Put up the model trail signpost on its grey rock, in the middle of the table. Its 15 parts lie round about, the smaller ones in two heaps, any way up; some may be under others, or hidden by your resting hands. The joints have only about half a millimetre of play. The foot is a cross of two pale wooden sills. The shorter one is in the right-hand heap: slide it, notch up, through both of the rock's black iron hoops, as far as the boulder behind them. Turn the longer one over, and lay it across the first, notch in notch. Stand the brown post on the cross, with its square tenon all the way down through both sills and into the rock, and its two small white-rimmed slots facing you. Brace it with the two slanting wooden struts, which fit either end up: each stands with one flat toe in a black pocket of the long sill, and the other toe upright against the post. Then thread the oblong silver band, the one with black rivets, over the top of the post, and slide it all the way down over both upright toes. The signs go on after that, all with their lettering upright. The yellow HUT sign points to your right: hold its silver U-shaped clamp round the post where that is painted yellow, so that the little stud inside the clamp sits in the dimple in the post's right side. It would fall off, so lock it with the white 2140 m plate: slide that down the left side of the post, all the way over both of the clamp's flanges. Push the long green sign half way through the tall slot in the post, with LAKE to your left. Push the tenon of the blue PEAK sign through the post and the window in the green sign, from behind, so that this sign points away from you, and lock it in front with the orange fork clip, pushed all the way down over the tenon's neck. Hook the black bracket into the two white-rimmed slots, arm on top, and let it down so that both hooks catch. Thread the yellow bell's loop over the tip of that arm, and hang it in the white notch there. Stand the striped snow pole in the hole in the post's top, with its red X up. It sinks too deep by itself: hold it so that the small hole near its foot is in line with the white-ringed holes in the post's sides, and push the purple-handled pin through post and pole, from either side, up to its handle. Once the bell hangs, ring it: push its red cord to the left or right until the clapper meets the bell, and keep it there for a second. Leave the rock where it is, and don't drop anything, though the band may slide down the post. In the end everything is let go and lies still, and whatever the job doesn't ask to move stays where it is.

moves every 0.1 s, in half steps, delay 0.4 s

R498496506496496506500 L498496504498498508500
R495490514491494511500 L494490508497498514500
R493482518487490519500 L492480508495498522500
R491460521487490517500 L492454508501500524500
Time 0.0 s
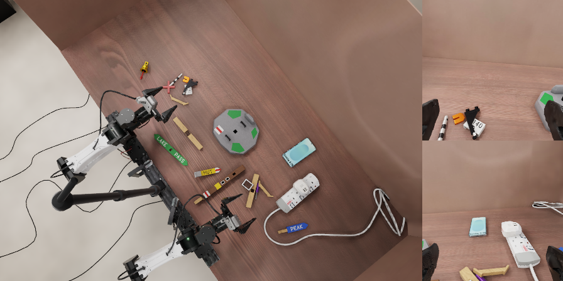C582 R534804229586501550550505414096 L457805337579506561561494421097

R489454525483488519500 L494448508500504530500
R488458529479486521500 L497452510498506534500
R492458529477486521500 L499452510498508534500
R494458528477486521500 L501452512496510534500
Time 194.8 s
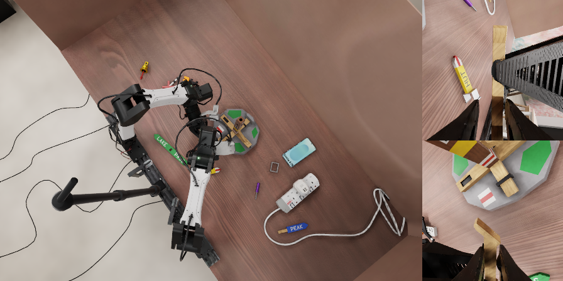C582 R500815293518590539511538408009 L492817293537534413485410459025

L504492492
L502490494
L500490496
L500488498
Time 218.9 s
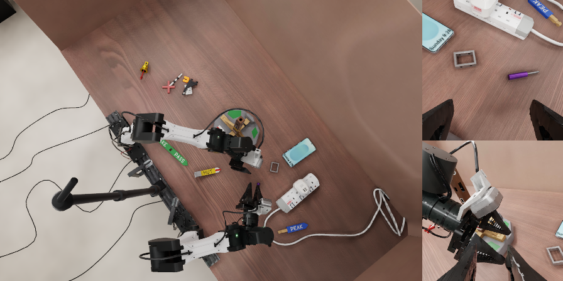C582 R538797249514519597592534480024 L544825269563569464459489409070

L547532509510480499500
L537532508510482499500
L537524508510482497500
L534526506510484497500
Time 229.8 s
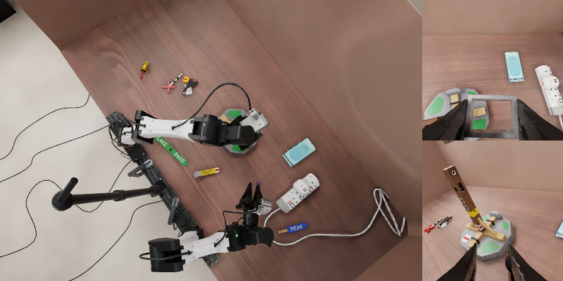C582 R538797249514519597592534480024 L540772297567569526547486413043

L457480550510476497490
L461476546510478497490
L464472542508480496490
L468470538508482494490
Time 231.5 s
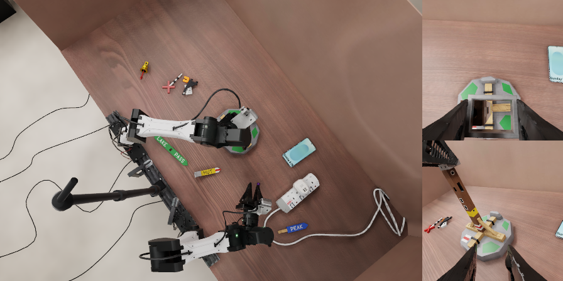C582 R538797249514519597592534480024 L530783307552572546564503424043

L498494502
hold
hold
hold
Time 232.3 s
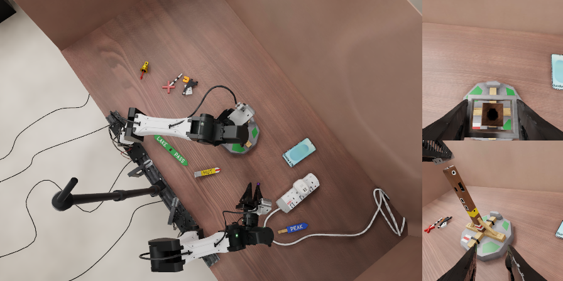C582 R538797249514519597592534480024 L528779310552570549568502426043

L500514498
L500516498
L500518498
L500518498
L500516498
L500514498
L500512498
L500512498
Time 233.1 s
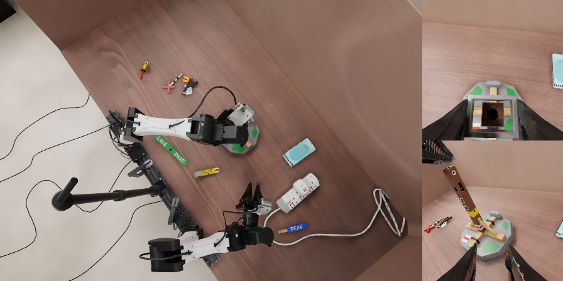C582 R538797249514519597592534480024 L527780310552570549568502426043

L500512498
L500512498
L500512498
L500512498
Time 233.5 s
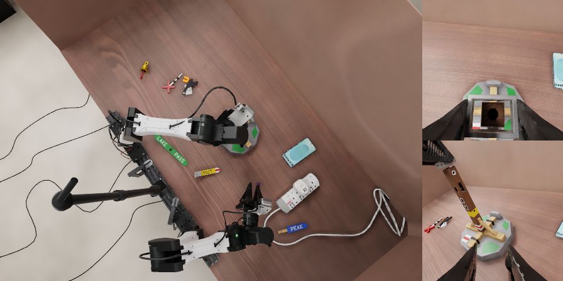C582 R538797249514519597592534480024 L527781310552570549568502426043

L500514498
L500514498
L500514498
L500514498
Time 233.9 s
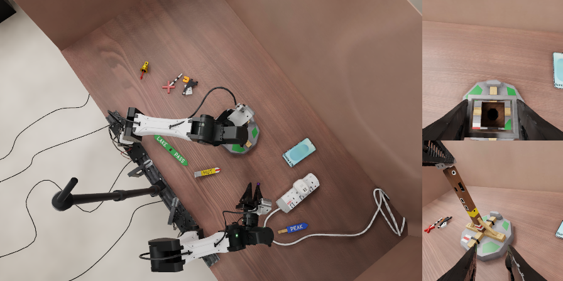C582 R538797249514519597592534480024 L527782310552570549568502426043

L500514498
L500512498
L500510498
L500508498
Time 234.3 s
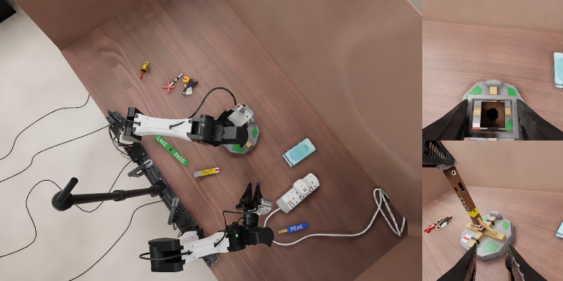C582 R538797249514519597592534480024 L527783310552570549568502426043

L500508498
L500508498
L500508498
L500506498
L500504498
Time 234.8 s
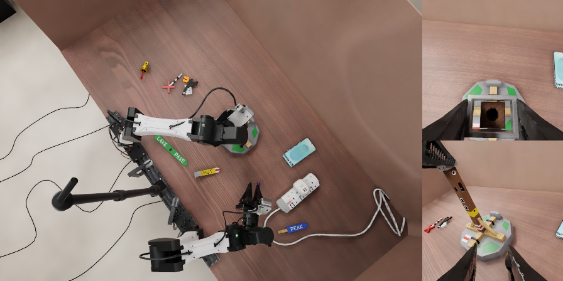C582 R538797249514519597592534480024 L527783310552570549568502426043

hold
hold
hold
L502502496
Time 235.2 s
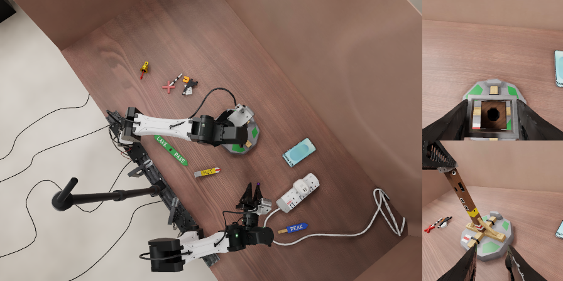C582 R538797249514519597592534480024 L527784311552570549567502426043

L502504492
L502506492
L502508494
L502510496
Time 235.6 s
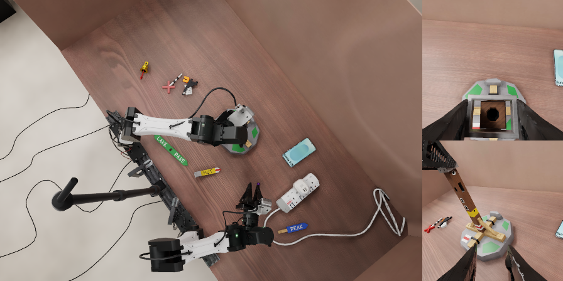C582 R538797249514519597592534480024 L527784310552571548567502425043

L500510498
L500510498
L500508498
L500508496
L500508496
L500506496
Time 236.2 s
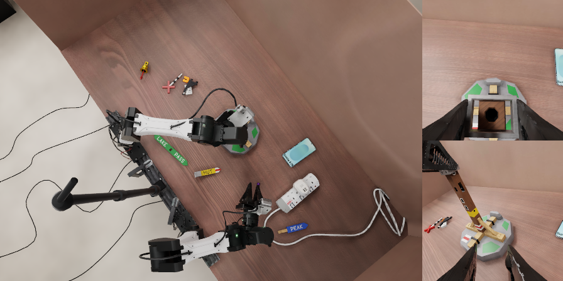C582 R538797249514519597592534480024 L528786310552571548566503425043

L500504498
hold
hold
hold
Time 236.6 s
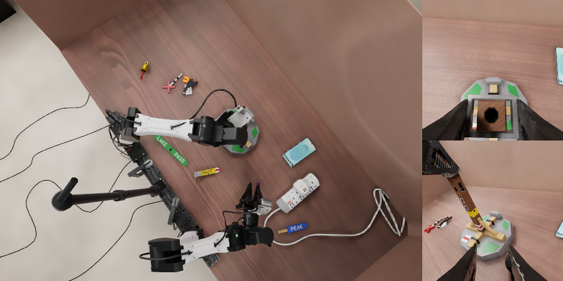C582 R538797249514519597592534480024 L528787310551571548566503425043

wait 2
L500500500500498498525
L500500500500498498525
L498500500500500498516
hold
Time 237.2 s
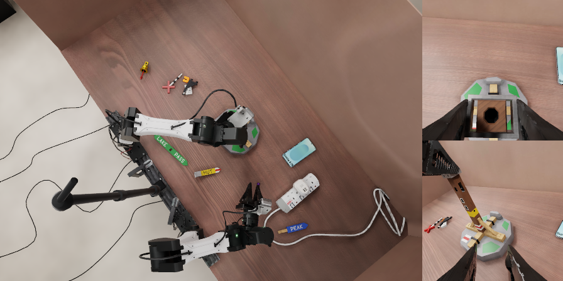C582 R538797249514519597592534480024 L528788310551571548566503425043

hold
hold
hold
hold
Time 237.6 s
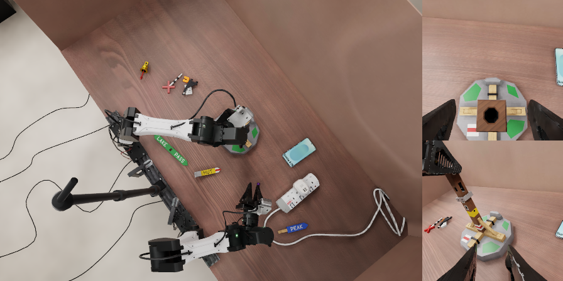C582 R538797249514519597592534480024 L527788310552570548567502426066

hold
hold
hold
hold
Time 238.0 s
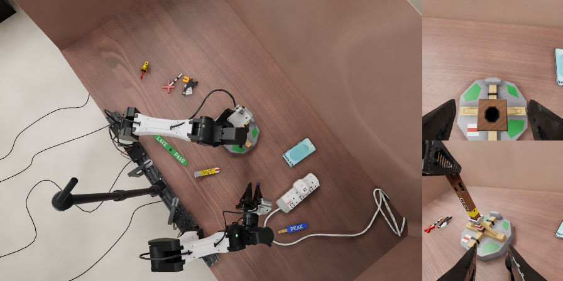C582 R538797249514519597592534480024 L527788310552570548567501426066

L502484496500500496500
L502466492498500492500
L493460486498500494500
L485454481498500494500
L476446471498500494500
L470440470500500494500
L466438502500496494500
L462440538500492496500
L469450548500490496500
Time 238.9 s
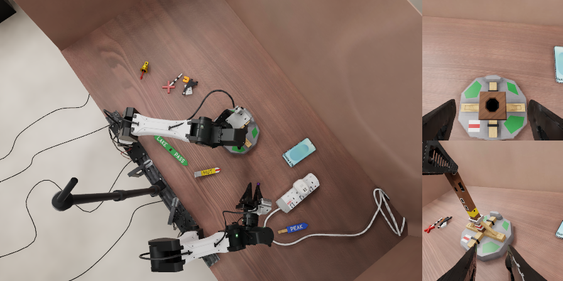C582 R538797249514519597592534480024 L525786308552571548566502425066

L463450554500492498500
L455452553500496502500
L460456544500500504500
L465478548498500508485
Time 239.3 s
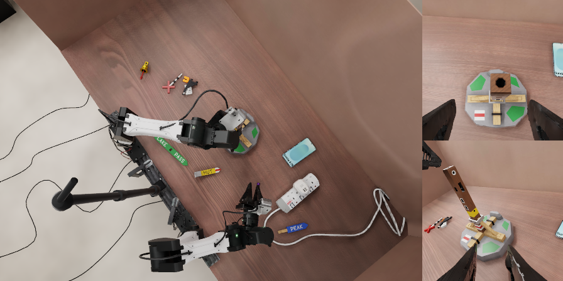C582 R538797249514519597592534480024 L519779308551572548567502425066

L465508552495500516485
L461532560491498523493
L472532542493500520500
L484550533489500521500
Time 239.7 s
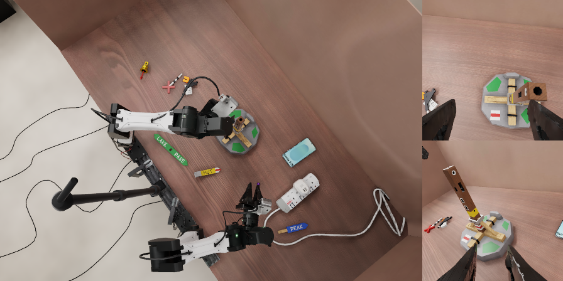C582 R538797249514519597592534480024 L512774317547572551570504429063

L494566532487498523500
L496584540483496527500
L500580534485498525500
L498590536481498527500
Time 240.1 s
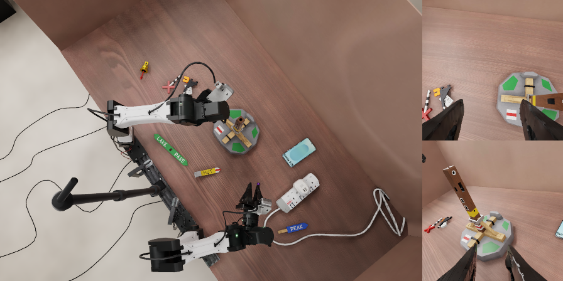C582 R538797249514519597592534480024 L507776326540576551573508432052

L492590540479496527500
L487594551477492525500
L488582537481496523500
L484582533479496521500
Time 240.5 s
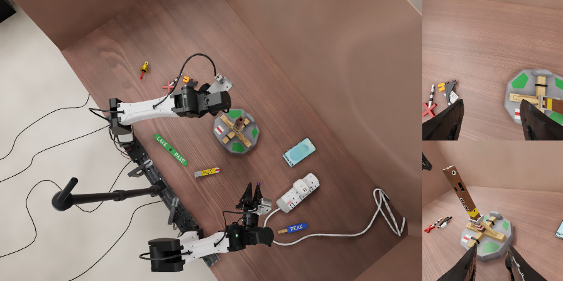C582 R538797249514519597592534480024 L505783333532582548575509435052

L480584537475494521500
L476590545473492522500
L471596548471490522500
L466596542469490520500
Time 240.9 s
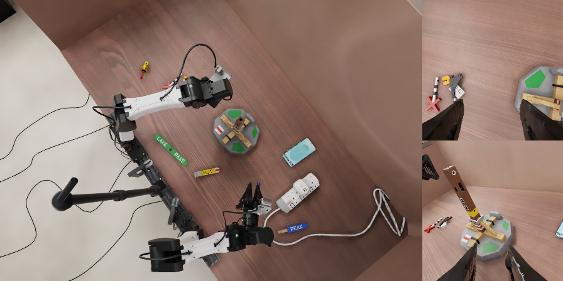C582 R538797249514519597592534480024 L502792341522587543578511439052

L464594540469490518500
L479574521475496513500
L479574519475496513500
L473578526473492512500
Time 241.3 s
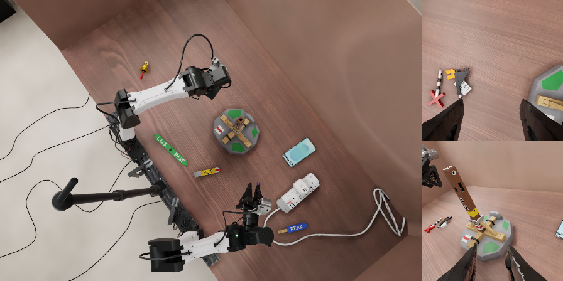C582 R538797249514519597592534480024 L496801350513593536582510444052

L464588530469490514500
L471574524475492511500
L475576519474496509500
L475580519472496508500
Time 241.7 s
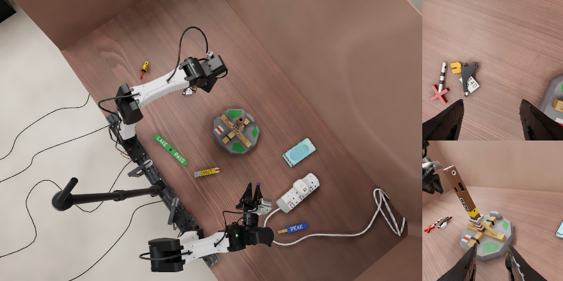C582 R538797249514519597592534480024 L491809356506596527585509448052

L471590522470494508500
L475578517474496507500
L482572509478498505500
L488566505480500505500
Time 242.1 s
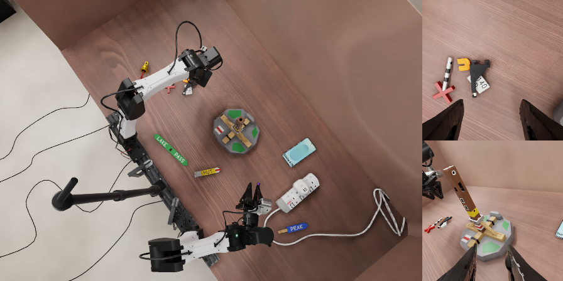C582 R538797249514519597592534480024 L485817361501598518588508453052

L488568503480500505500
L488566501480500505500
L488558501482500505500
L492546498486502503500
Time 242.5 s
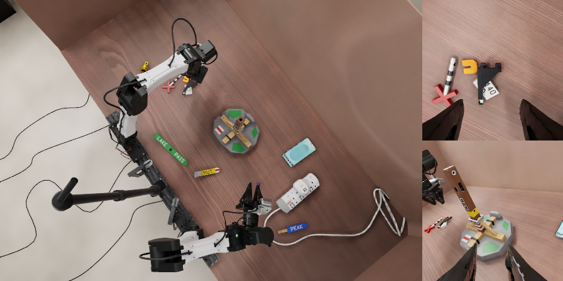C582 R538797249514519597592534480024 L480825366498599510590506457052

L496544498488502503500
L496546496486502503500
L496546496486500503500
L494550496486500503500
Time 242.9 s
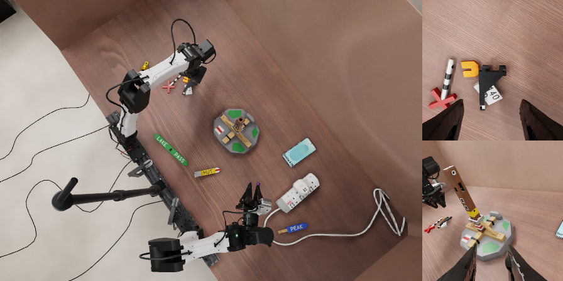C582 R538797249514519597592534480024 L478831367497600506590505458052

L494550496486500503500
L494544496488500505500
L496538494488502505500
L498534494488502503500
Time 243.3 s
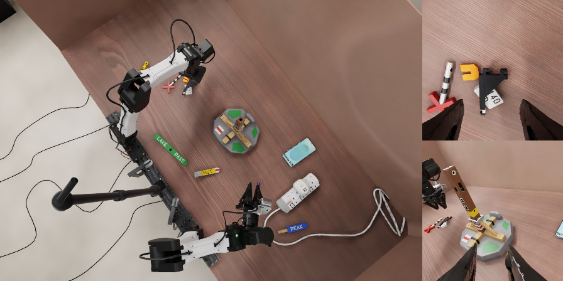C582 R538797249514519597592534480024 L478833368498600505590504458052

L498532494490502503500
L498532494490500503500
L498532492488500505500
L498526494490500503500
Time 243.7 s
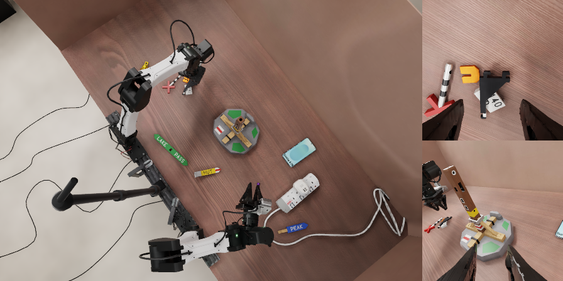C582 R538797249514519597592534480024 L477835368497600504591504458052

L500514496494500500500
hold
hold
hold
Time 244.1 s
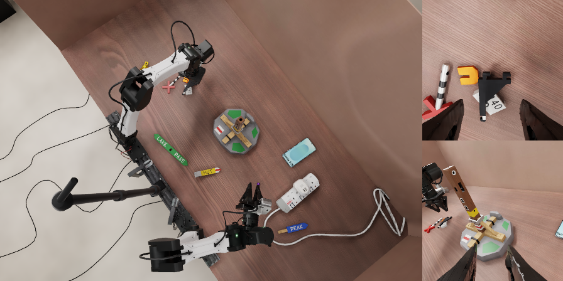C582 R538797249514519597592534480024 L477838367496600502590504458052

hold
hold
L502504498
L504512496
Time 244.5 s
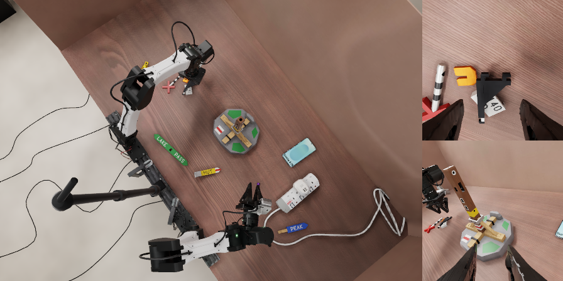C582 R538797249514519597592534480024 L477839367496600499590503457052

L504516496
L502518496502500502500
L502518498
L500520498
L500520498
L500522496502498504500
L500520496
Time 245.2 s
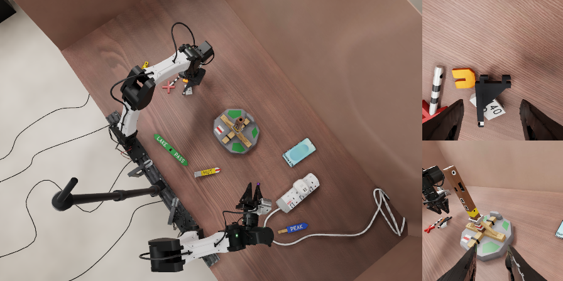C582 R538797249514519597592534480024 L477840367497600500590503457052

L500520496
L500518496
L500518498
L500518498
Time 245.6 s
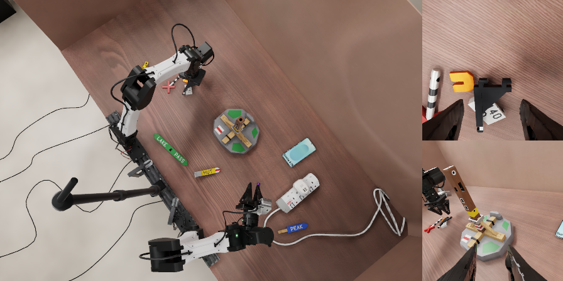C582 R538797249514519597592534480024 L477842367497600500590503457052

L500516498
L500516496
L500514498
L500514498
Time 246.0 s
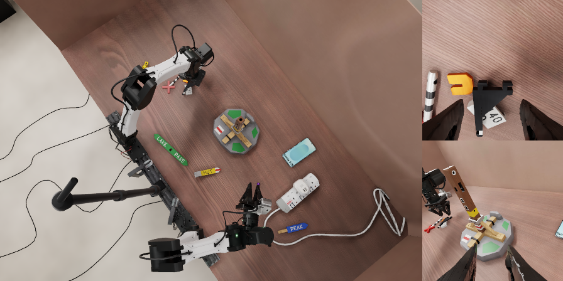C582 R538797249514519597592534480024 L477844367497600500590503457052

L500514498
L500514498
L500514498
L500516498
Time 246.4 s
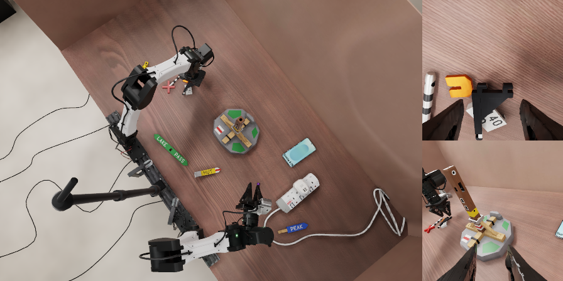C582 R538797249514519597592534480024 L477845367497600500590503457052

L500518498
L500520496
L498520496
L498520498
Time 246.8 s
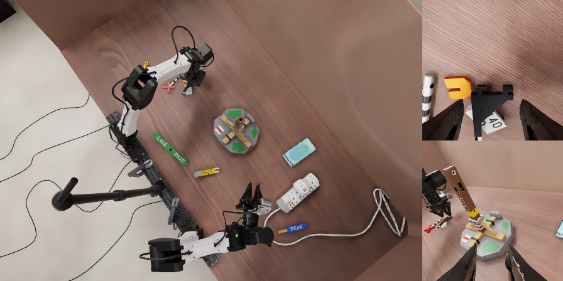C582 R538797249514519597592534480024 L477846367497600500590503457052

L500520498
L500516498
L498512498
L500508498
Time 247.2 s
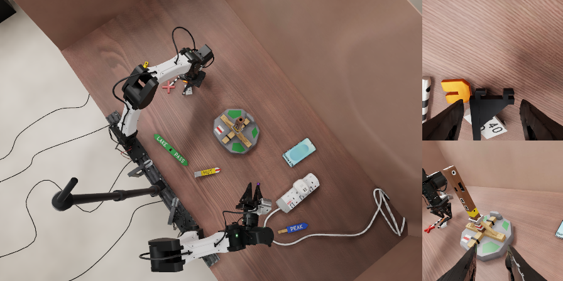C582 R538797249514519597592534480024 L477847367497600500590503457052

L500508498
L500508498
L500506498
hold
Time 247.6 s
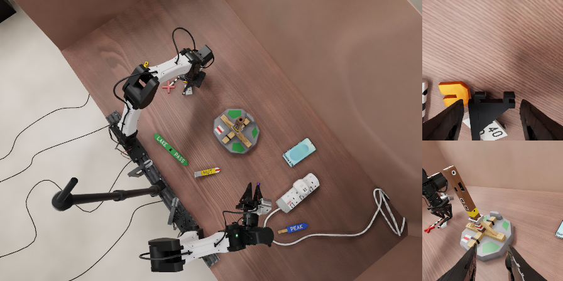C582 R538797249514519597592534480024 L477849367497600500590503457052

hold
hold
hold
L500500500500502500480
